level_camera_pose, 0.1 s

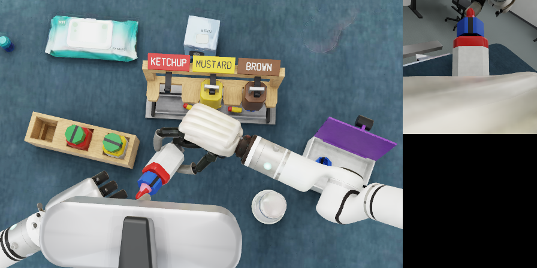R -59 912 124, -75 37 -55, -66 -34 67, 43, tips -19 92 124, -34 133 145, -32 81 87, -42 81 67, -56 83 55. L -113 844 38, 74 66 14, 63 -75 21, 48, tips -3 89 126, 12 135 147, 18 80 84, 35 78 77, 50 82 63. Camera 1124, 0 98 18, 100 0 0
R485728281425537445434466567043t500500500i500500500m500500500r500500500l500500500 L472711260574566514563425521048t500500500i500500500m500500500r500500500l500500500

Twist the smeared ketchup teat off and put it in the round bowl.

R486728281425537445434466567000i500499500 L472712260575565515562424518054
